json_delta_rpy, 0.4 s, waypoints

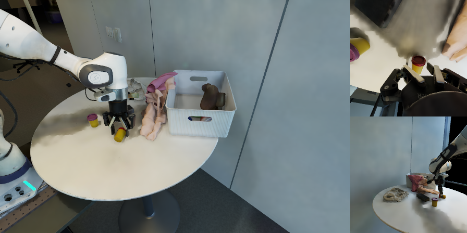R 379 -244 26, -23 -13 -96, 52 -86 0, 66. Camera 65 -838 612, 60 51 -62, 65 -76 0

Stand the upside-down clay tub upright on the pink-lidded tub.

{"arm": {"position": {"x": -6.2, "y": -1.0, "z": -3.8}, "rotation": {"roll": -0.6, "pitch": -0.3, "yaw": -1.1}, "grip": 0.30}}
